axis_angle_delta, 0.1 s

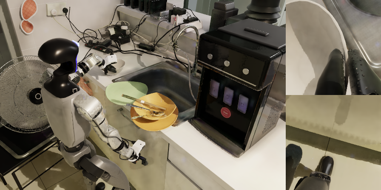R 249 -186 -275, 56 -2 -83, 7 -99 7, 77. L 463 206 65, 74 -16 -65, -54 -73 -43, 5. Camera -443 -793 784, 63 54 -56, 65 -76 0

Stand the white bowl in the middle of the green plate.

left position: -1.3 -1.9 4.0; rotation: 0.25 -0.35 -0.90 2.6; gripper: 0.0
